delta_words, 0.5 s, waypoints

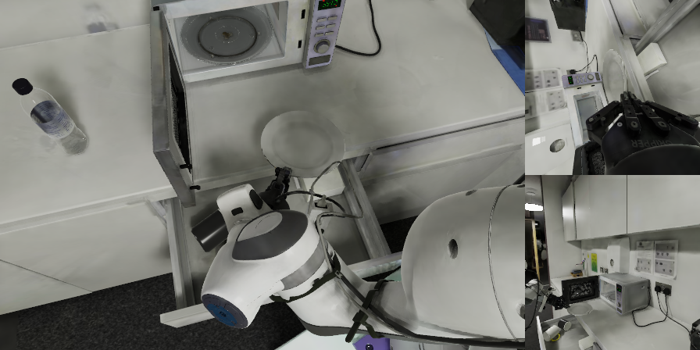R 45 622 328, 29 46 84, -19 89 -42, 6. Camera 1118, -1 89 46, 100 1 0

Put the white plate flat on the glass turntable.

R left 28 up 18 away 82 tipaway 3 ccw 18 tipright 2 close 6
